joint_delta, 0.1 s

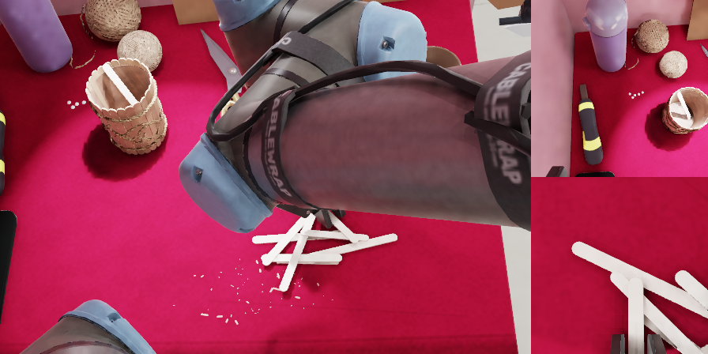R joints -35 -110 -113 -65 93 -168, 352 -9 16, -25 -23 -94, -67 74 -1, 17. L joints -45 -55 -111 -86 72 40, 370 364 409, 45 -1 -89, 3 -100 3, 88. Camera -1 -2 700, 50 9 -86, 5 -100 -8

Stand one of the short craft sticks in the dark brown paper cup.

R500499499501500500483 L500500500500500500501
